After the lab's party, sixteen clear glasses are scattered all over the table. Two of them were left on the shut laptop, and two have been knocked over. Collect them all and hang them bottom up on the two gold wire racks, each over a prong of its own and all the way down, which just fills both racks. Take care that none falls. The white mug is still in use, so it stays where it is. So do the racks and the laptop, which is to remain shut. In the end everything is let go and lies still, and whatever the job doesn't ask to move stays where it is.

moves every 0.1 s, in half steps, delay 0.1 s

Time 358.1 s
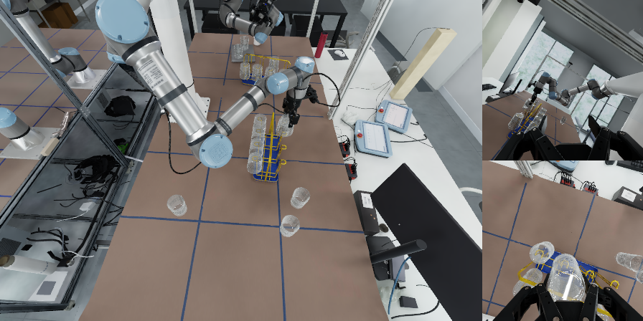C555 R562690442500600500524500403072 L527621570489497401414450511088

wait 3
R498508503
R498514503
R498526503
R496538502
R497546500
R497550500
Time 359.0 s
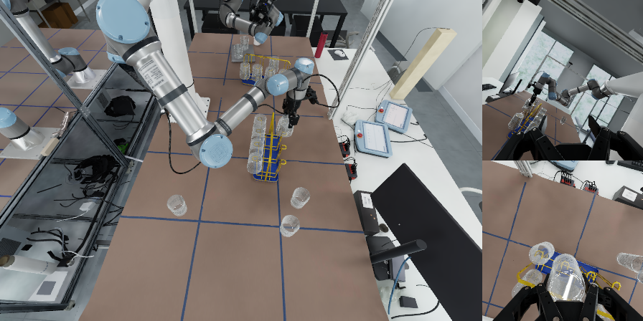C555 R562692442500600500524500403072 L527621570489497401414450511088

R498552499
R498552499
R497554498
R497544498
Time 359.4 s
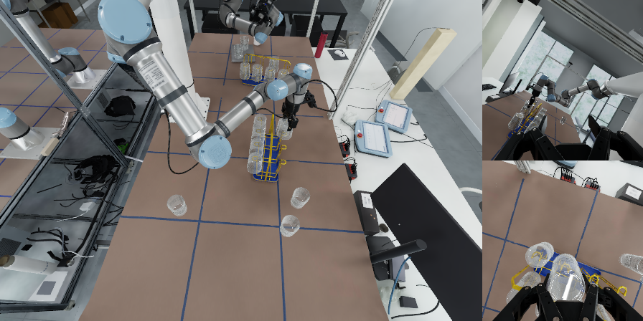C555 R562697442500600500524500403072 L527621570489497401414450511088

R497544498
R497544498
R498548499
R497550500
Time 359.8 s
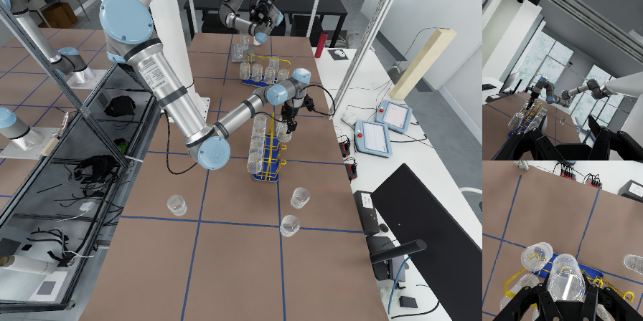C555 R562703442500600500524500403072 L527621570489497401414450511088

R497552500
R496554499
R497554498
R497544498
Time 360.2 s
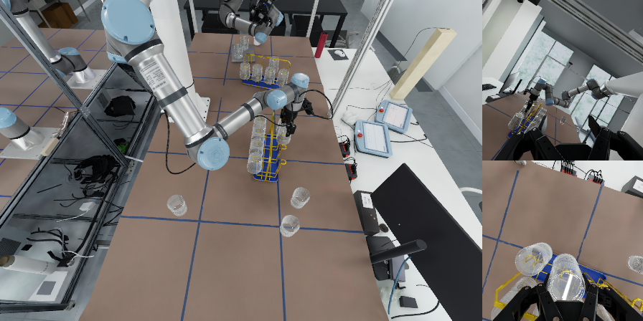C555 R562709442500600500524500403072 L527621570489497401414450511088

R497534498
R497524498
R497516498
R498512499
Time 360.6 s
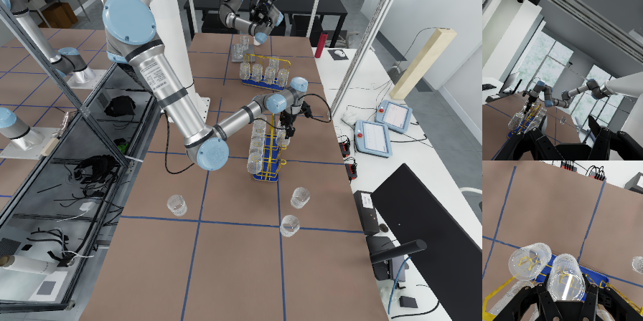C555 R562713442500600500524500403072 L527621570489497401414450511088

R498508499500500500514
R498508499500500500509
R498494499500500500509
R497480498500500500509
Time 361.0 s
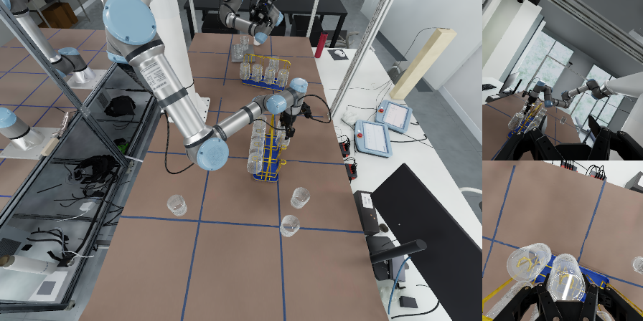C555 R562714442500600500524500403072 L527621570489497401414450511088

R497468498500500500508
R498458499
R498452499
R499450502
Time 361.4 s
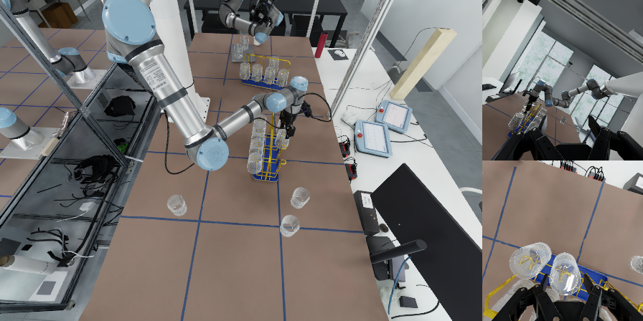C555 R562711442500600499523499403081 L527621570489497401414450511088

R499448502
R499448502
R500448500
R498448499
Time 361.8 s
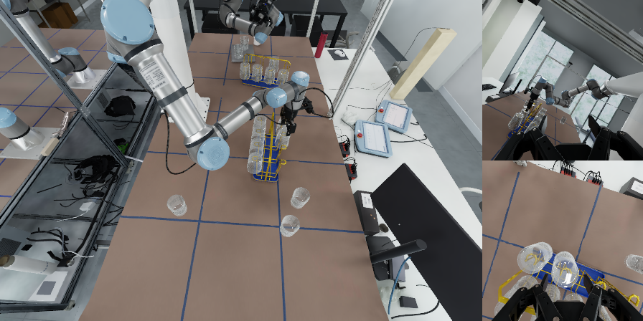C555 R562706442500600499523499403081 L527621570489497401414450511088

R498460499
R498472499
R500484500
R500492500
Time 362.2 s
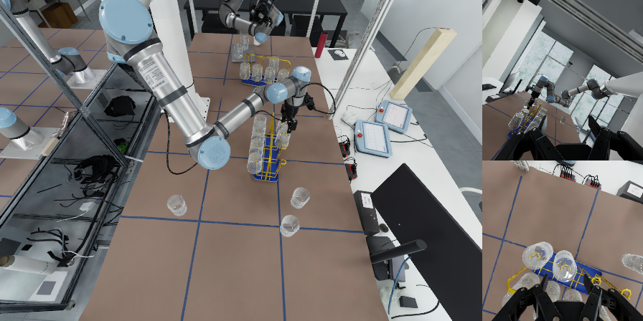C555 R562700442500600499523499403081 L527621570489497401414450511088

R500496500
hold
hold
R502504494500504500500
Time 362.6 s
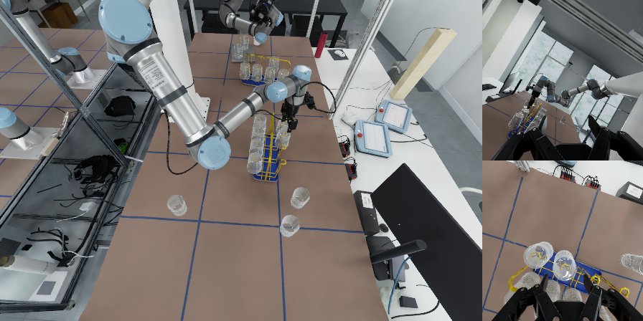C555 R562699442500600500524500403081 L527621570489497401414450511088

R512512474500514500500
R524524443500528500500
R537538402500546500500
R549552361501564498500
R555562323501582498500
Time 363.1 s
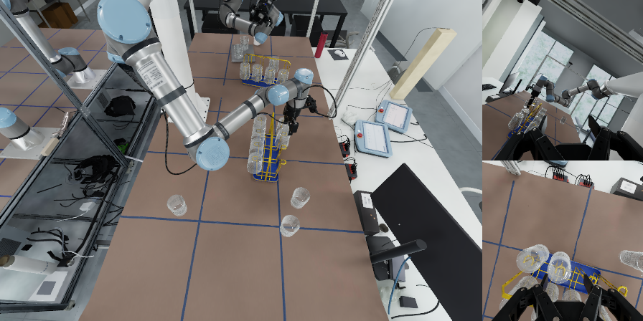C555 R564701437500600500514500401081 L527621570489497401414450511088

R555572287502596497500
R548576260502606497500
R534562307502584497500
R524562294504588498500
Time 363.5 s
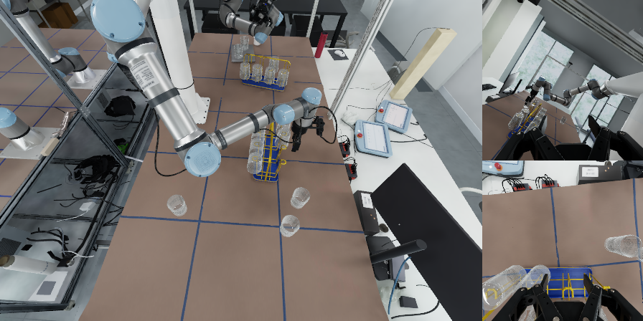C555 R571708414502600500477501403081 L527621570489497401414450511088

R513562283504590498500
R503566263506598499500
R493566253507600498500
R480562260507598498500
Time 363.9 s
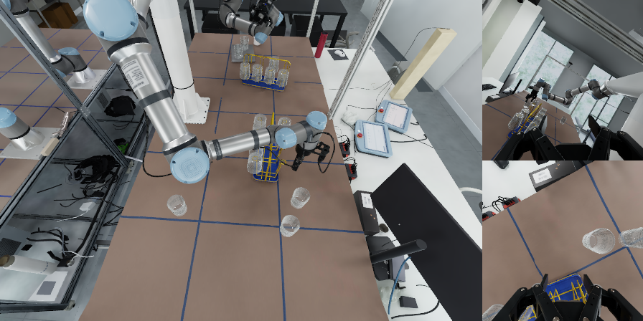C555 R574715389503600501443503418081 L527621570489497401414450511088

R473556282507588498500
R469546317506574499500
R472536365503554500500
R480524411503536500500
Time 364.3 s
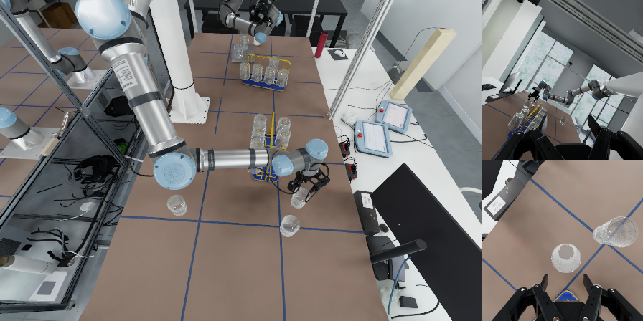C555 R572722363505600503417505444081 L527621570489497401414450511088

R486516446500522500500
R492510471500512500500
R494508485
R494506491
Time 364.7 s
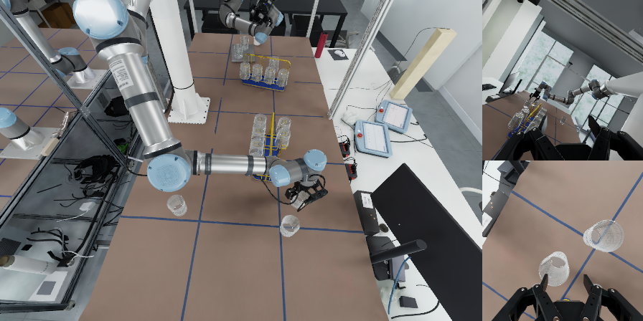C555 R570724355505600503411506454081 L527621570489497401414450511088

R495506494
R496504495
R498504496
hold
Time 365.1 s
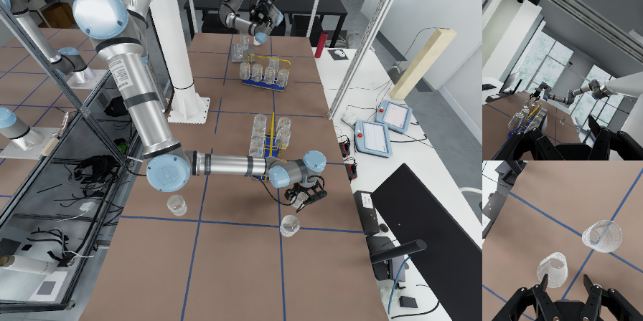C555 R569724354505600502411506455081 L527621570489497401414450511088

hold
hold
hold
hold
R500510503500498500460
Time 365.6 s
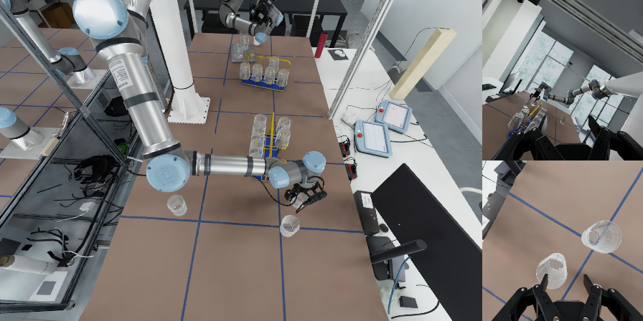C555 R569725353505600502411506455081 L527621570489497401414450511088

R500522503500498500460
R500534503500498500460
R500542503
R500546503500500500463
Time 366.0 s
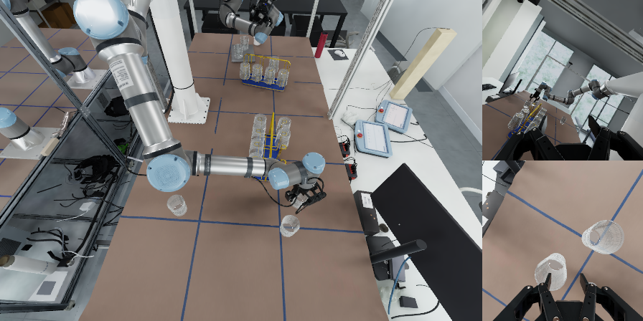C555 R569727353505600502411506455060 L527621570489497401414450511088

R500548503500500500478
R500540503500500500490
R500528503500500500460
R500516503500500500468
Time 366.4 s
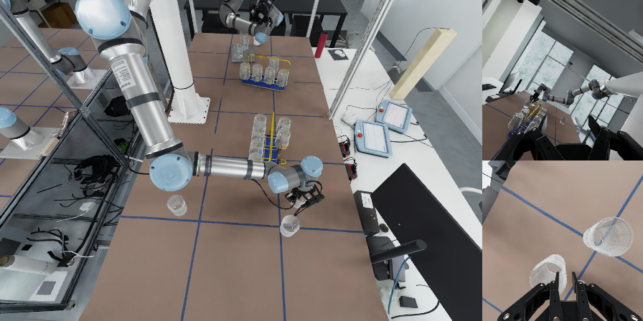C555 R569732353505600502411505455031 L527621570489497401414450511088

R502506504500500500470
R502500504500500500470
R502486504500500500483
R502474501500500500495
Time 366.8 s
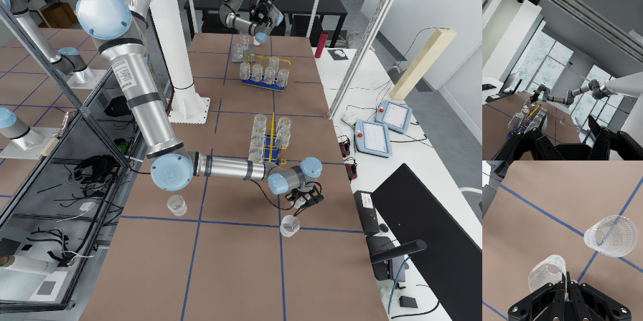C555 R569733353505600502411506455006 L527621570489497401414450511088

R500462500500500500495
R501452498501500498495
R500450497
R500448497
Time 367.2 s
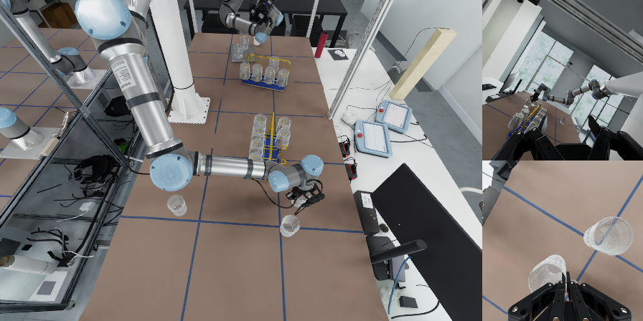C555 R569730354505600502411506454006 L527621570489497401414450511088

R498448499
R498448499
R498446499
R500448497
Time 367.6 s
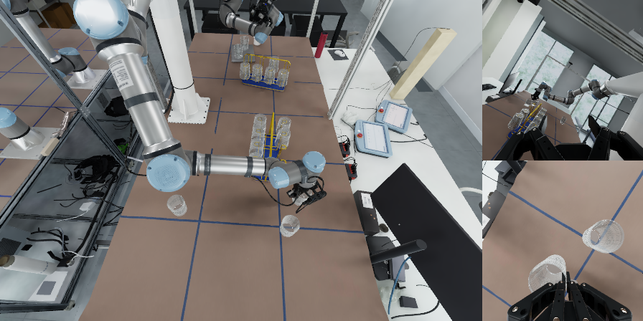C555 R569725354505600503411506454006 L527621570489497401414450511088

R500458497
R500470497
R498482496
R497490498
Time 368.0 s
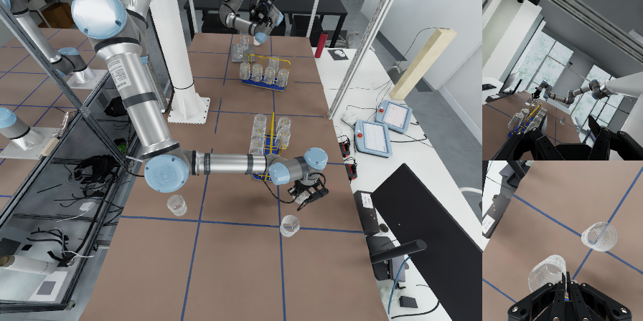C555 R570720354505600503411506454006 L527621570489497401414450511088

R497494498
R498496499
hold
hold
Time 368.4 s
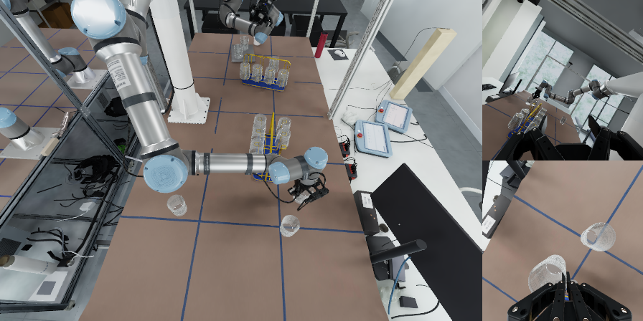C555 R569719354505600503411506455006 L527621570489497401414450511088

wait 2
R505500506500498500495
R520494530501490496495
R543488566501478488495
R570478616503464480495
R594466670505448471495
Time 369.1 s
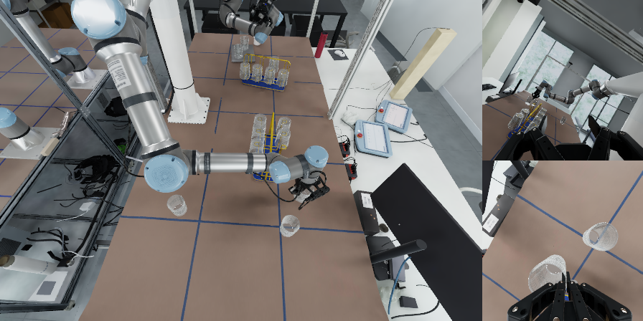C555 R570718355506600503412507453006 L527621570489497401414450511088

R608452727508434460495
R588458691506446466495
R591446733508436460495
R587432778512428454495
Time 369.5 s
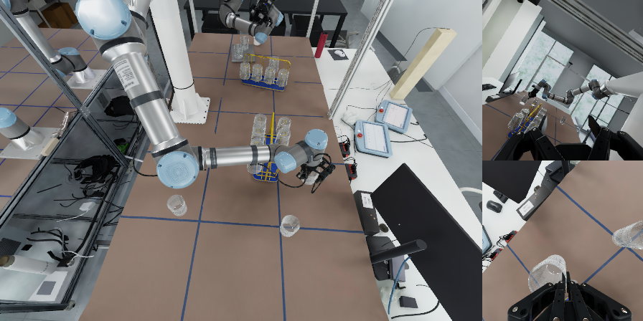C555 R582713378519598508428520434006 L527621570489497401414450511088

R566442732511440463495
R561424786515430454495
R540440717512448464495
R531418776517436455495
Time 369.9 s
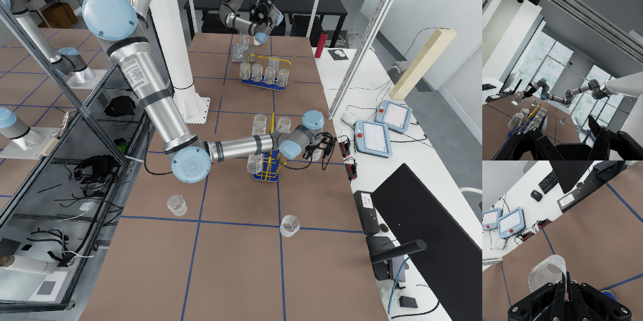C555 R591707403530594518449532420006 L527621570489497401414450511088

R520436714514450465495
R505408779520436455495
R499428718517450465495
R477398780525436454495
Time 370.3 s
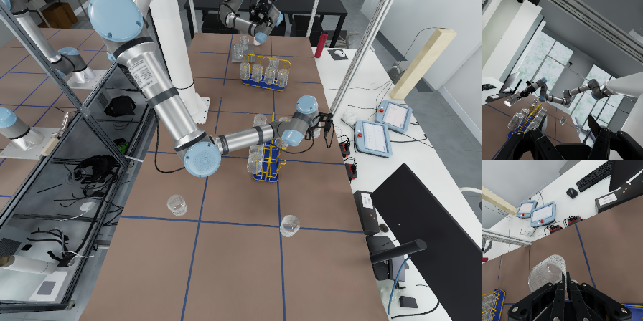C555 R595697436540585534479545413006 L527621570489497401414450511088

R476418719520450465495
R449388776528438453495
R455410713522452464495
R424378764531440453495
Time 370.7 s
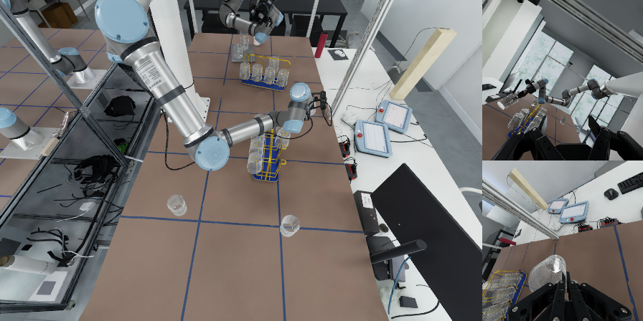C555 R592686465544574551507554416006 L527621570489497401414450511088

R435404703525454464495
R401372747534442456495
R419400688527456465495
R382368722537446458495
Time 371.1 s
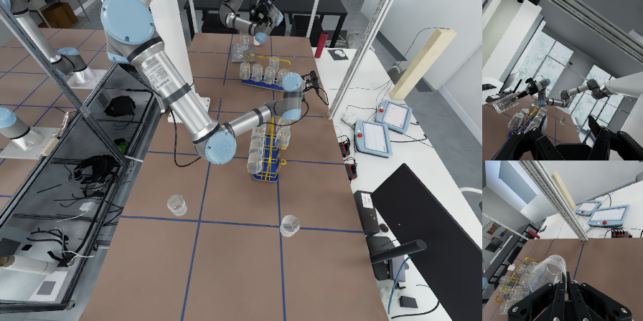C555 R585675489543562566531559425006 L527621570489497401414450511088

R407398668530458468495
R372370694538450461495
R398398643530462470495
R366374662538456464495
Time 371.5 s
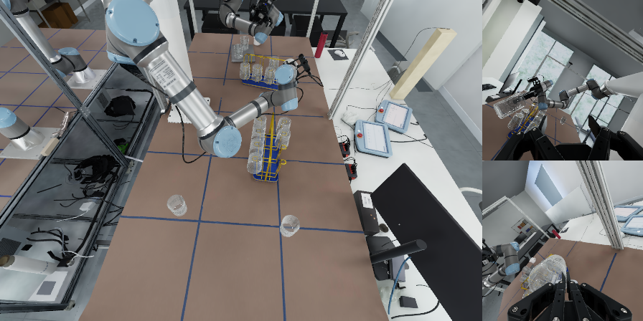C555 R574662512536546581553561442006 L527621570489497401414450511088

R342356666545452461495
R368382633537460468495
R353372629541458466495
R352374614542460469495
